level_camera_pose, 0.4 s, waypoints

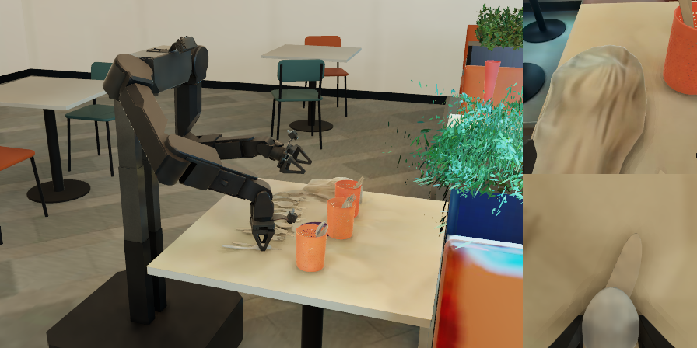R 4 821 1615, 1 100 -1, 8 -1 -100, 33. L 162 716 2045, 88 38 -28, -31 2 -95, 99. Camera 833, 0 34 94, 100 0 0
R501705654501600499508499400033 L540679761588538472469502405099

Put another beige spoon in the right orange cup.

R503695651509600501509500400026
